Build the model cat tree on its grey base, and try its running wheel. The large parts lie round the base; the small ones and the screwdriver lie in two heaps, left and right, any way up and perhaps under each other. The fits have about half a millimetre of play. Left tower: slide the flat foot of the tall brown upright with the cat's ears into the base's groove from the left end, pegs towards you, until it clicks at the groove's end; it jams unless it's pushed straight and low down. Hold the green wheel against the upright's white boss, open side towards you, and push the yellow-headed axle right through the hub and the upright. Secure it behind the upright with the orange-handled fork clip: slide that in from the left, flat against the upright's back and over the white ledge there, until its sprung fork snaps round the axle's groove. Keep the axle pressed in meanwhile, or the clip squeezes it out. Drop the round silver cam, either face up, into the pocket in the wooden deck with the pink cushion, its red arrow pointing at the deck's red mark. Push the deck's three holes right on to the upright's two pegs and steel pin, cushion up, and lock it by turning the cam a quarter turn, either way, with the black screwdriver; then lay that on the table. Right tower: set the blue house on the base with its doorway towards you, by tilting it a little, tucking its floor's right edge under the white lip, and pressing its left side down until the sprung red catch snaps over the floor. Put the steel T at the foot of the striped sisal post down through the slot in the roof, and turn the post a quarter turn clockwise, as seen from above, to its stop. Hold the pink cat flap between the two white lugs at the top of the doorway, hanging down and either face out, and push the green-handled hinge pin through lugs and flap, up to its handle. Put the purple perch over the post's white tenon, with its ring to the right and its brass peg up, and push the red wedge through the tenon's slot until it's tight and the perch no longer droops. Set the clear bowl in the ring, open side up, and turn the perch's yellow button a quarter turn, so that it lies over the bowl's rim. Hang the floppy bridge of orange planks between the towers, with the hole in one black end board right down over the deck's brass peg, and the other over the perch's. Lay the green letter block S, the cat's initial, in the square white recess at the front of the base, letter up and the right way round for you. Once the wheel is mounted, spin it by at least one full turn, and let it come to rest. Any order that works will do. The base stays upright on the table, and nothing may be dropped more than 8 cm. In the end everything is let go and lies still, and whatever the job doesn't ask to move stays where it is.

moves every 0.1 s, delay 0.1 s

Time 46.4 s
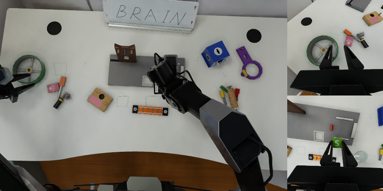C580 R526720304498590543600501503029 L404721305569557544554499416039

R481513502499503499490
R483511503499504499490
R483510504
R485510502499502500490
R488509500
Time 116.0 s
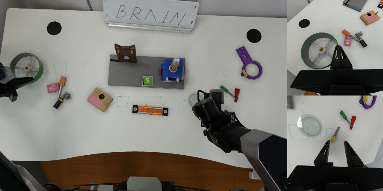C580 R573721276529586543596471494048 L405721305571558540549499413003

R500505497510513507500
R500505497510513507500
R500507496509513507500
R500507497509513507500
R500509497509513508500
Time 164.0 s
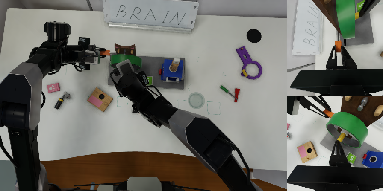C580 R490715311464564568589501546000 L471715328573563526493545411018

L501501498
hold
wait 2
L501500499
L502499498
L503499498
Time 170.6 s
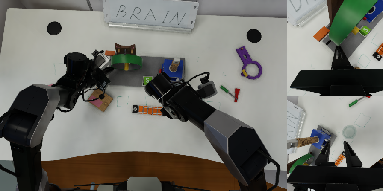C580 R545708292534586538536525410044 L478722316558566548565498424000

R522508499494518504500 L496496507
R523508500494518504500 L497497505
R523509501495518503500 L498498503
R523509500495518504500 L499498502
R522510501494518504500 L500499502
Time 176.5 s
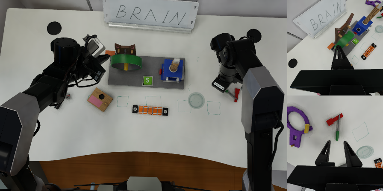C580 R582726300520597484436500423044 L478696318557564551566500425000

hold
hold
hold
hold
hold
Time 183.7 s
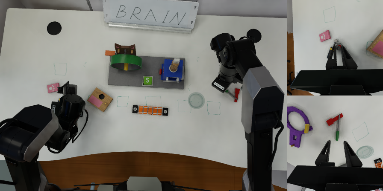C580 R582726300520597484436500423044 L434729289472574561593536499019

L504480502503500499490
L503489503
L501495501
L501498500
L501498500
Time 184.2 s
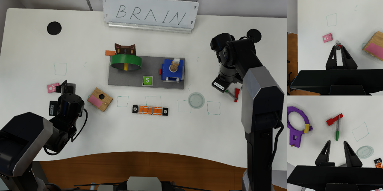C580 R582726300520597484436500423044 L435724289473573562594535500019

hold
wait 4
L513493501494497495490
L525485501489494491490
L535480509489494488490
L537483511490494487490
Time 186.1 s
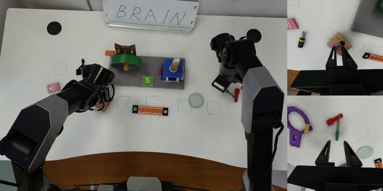C580 R582726300520597484436500423044 L464723290493598519599504516019

L507508501496499498490
L507508500496499498490
L507508500497499498490
L506507499497499498490
L503505499
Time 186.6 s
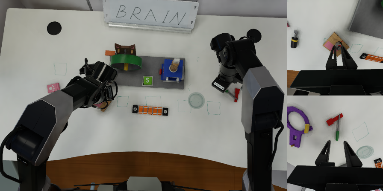C580 R582726300520597484436500423044 L467726290496599514598501518019

L501503500
L501503500
L501502500
L500502500
hold
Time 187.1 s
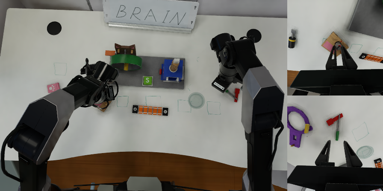C580 R582726300520597484436500423044 L467726290497599513598501518019

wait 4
L499501500501500501490
L498501500502499501490
L498501499
L498500499
hold
hold
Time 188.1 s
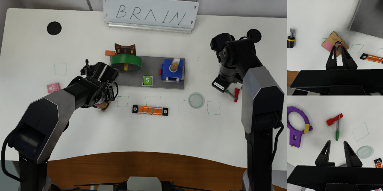C580 R582726300520597484436500423044 L467727290497599513598501519019

hold
hold
hold
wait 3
L501501501500501501490
L502501502
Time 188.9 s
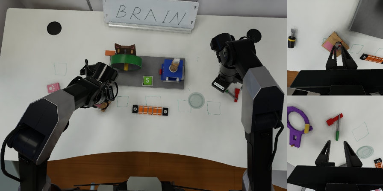C580 R582726300520597484436500423044 L467727290496599514598501519019

L502503500
L501504500
L500505499
L499506499
L499507499
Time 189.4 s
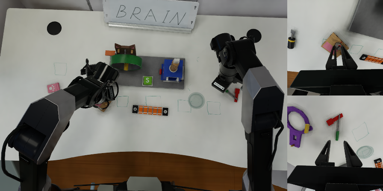C580 R582726300520597484436500423044 L467727290496599515598501519019

L498508499
L499506499
L500506499
L500506499
L499506499
L499506499
L500506499
L500506499
L500506499
L500506499
L500505499
L500505499
L500505499
L500505499
L500502499
L500499499
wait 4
L500502500
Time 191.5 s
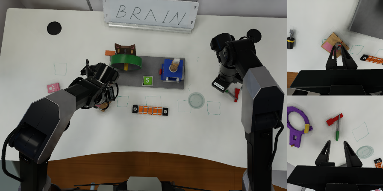C580 R582726300520597484436500423044 L467728290496599514598502519019

L500501500
L500502501
L500502500
hold
hold
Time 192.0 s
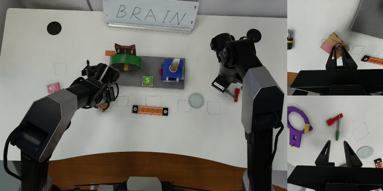C580 R582726300520597484436500423044 L467729290495599513598502518019

hold
hold
L500499501501500500514
L500499501501500500510
L500499501500500500507
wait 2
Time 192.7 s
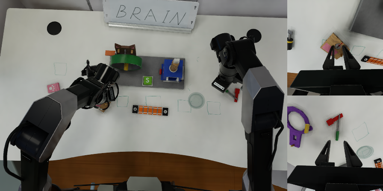C580 R582726300520597484436500423044 L467730290495599514598502519028

hold
L500490500
L500480500
L500483500505506498540
L500490501509513497540
L497496496510515498540
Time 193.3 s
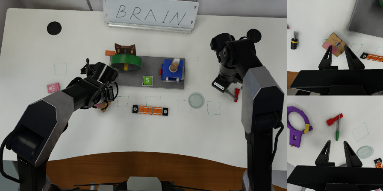C580 R582726300520597484436500423044 L467726290497598517599501512051

L497498496510514498536
L498497496510514498524
L498497496509514498510
L497498496509514497500
L496498496509514497500
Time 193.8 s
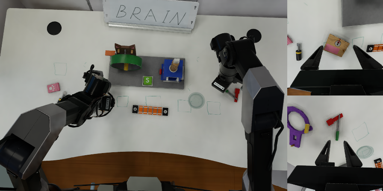C580 R582726300520597484436500423044 L467725289508594532599498483097

L495499496509513498500
L497498496509513498500
L497499496509514498500
L496499496509514498500
L495500496509514497500
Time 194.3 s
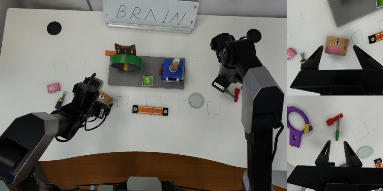C580 R582726300520597484436500423044 L466725287522588543590499457097

L495500496509514497500
L495501497505507499500
L497502498
hold
hold
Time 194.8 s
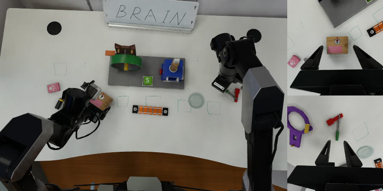C580 R582726300520597484436500423044 L465725286532582547582501443097

L500510502
L501520504499499499500
L500524502
L500523500497499500500
L500514499
L499508498
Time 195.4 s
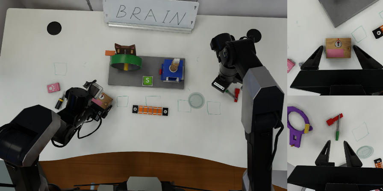C580 R582726300520597484436500423044 L466731288532582548583500444097

L499503498
hold
L500501500499500500460
L500501500499500500460
L500500500500500500460
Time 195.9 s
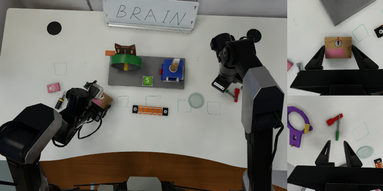C580 R582726300520597484436500423044 L466732288532582547583500444080

L499501499500500500460
L500501500500500500460
L500501500500500500460
L500493500
L500486500
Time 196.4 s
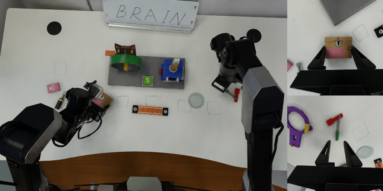C580 R582726300520597484436500423044 L466732288532582547583500444076

L500479500
L501474504
L502479505503500499490
L502487505503500499490
L502494503
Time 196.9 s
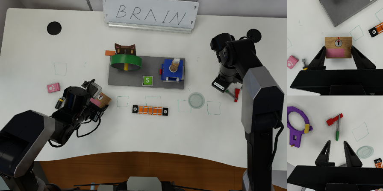C580 R582726300520597484436500423044 L465727287531583545583499444076

L501496502
L501496502
L501496502
L501497502
L501498501
hold
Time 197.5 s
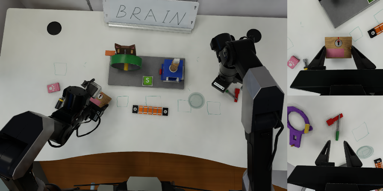C580 R582726300520597484436500423044 L465726287532583546583500444076

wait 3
L506479506500496500490
L512459511500493500490
L522442520503492499490
L525439525505490499490
L529444526504488499490
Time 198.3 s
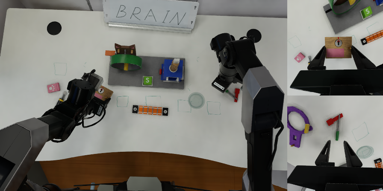C580 R582726300520597484436500423044 L469713292525584548589499455076

L532450527503487499490
L532464526502487500490
L529479523501489500490
L525492517499492501490
L516499511499495501490
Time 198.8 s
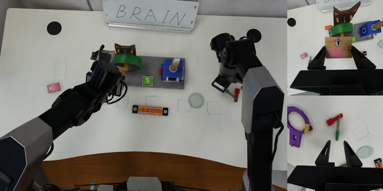C580 R582726300520597484436500423044 L482693303513582556598499478076

L513506510499496501490
L511511509499495501490
L512512509499495501490
L510512506499496502490
L508510505499497502490
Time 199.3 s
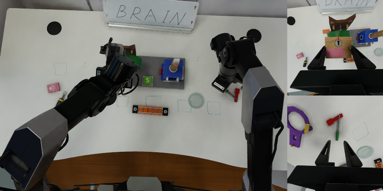C580 R582726300520597484436500423044 L487693308508582557599500488076

L507509504499498501490
L507507504500498500490
L506507504500498501490
L507507504499498501490
L505506503
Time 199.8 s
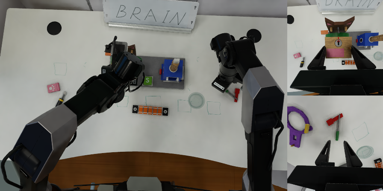C580 R582726300520597484436500423044 L490695310505582557600500492076

L502505501
L501504500
L501502500
L500502500
L500502500
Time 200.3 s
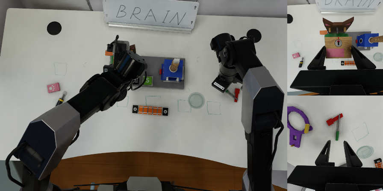C580 R582726300520597484436500423044 L491696310504582557600500493076

L501502500
hold
hold
hold
hold
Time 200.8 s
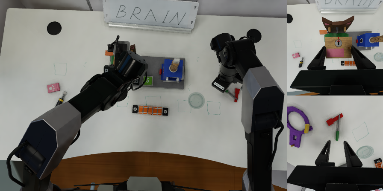C580 R582726300520597484436500423044 L491697310504582556600501493076

hold
L499499502501499500490
L497498505
L497498507501499499490
L498499505
L498501502
L498501501
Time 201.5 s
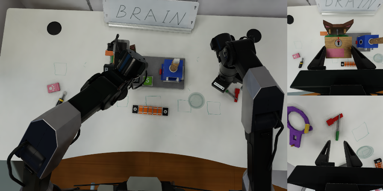C580 R582726300520597484436500423044 L491696311503582558600500494076

L498501501
L498501501
L498501501
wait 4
L500501500499501499490
L500502500
L499501502
hold
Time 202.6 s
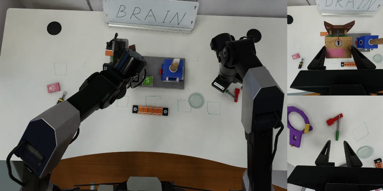C580 R582726300520597484436500423044 L491696312504582557600499494076

L500501502
L500501502
L500501504
L501500505
L501500506
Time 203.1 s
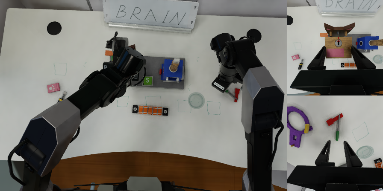C580 R582726300520597484436500423044 L491696314504582558600499494076

L501501506
L500501504
hold
hold
hold
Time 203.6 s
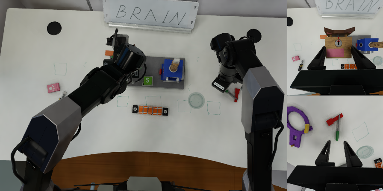C580 R582726300520597484436500423044 L491696315504582557600499494076

L500501503
L500500506
L500501505
L500501505
L500500506500499501490
L500501505
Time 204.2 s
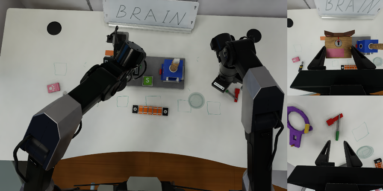C580 R582726300520597484436500423044 L491696317504582557600499493076

L500501502
L500502501
L500502501
L500502501
L500502501
L500502501
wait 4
L500501501500500500516
L500501501500500500516
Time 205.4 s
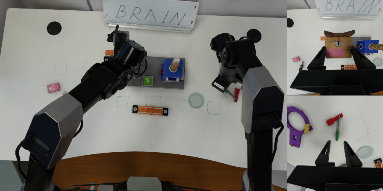C580 R582726300520597484436500423044 L491696318504582557600500494076

L500501500500500500513
L499498498
L499496498
L500496498
L500496499
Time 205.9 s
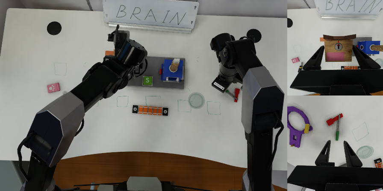C580 R582726300520597484436500423044 L491698319503582557600500494090

L500491494
L500486489
L500482487
L501481486
L495484487499494497500
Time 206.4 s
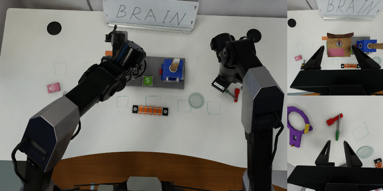C580 R582726300520597484436500423044 L490693316503582557600500495090

L488486488498486494500
L484490490498483493500
L484493491499483493500
L483495492499483493500
L482498491498483494500
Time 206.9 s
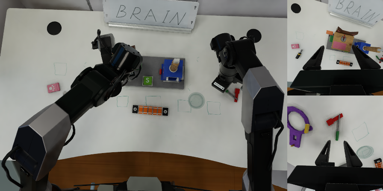C580 R582726300520597484436500423044 L485688311499583555597489519090

L481499491497483494460
L482500491498483493460
L482502491498483493474
L482502491498483493494
L482503491497483493500
